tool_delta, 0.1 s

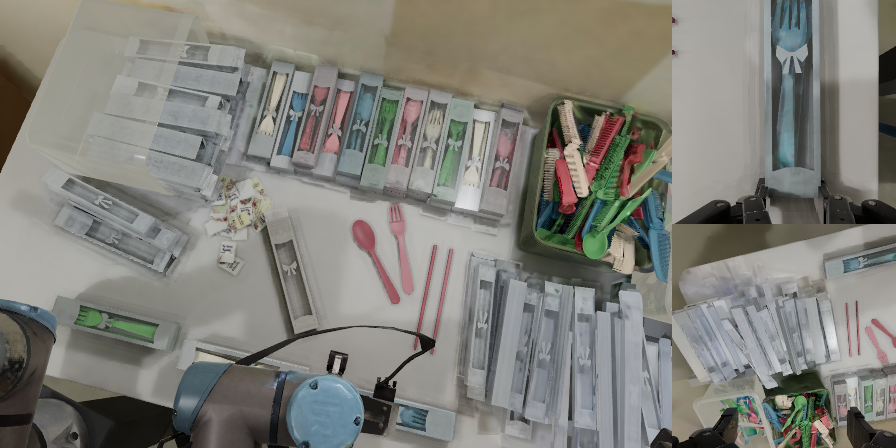R 310 456 -79, 18 90 41, -89 -3 46, 87. L -11 839 -48, -1 100 0, -23 0 -97, 39. Camera 856, 0 96 27, 100 0 0

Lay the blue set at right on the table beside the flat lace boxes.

R500500500 L502492456500501495516
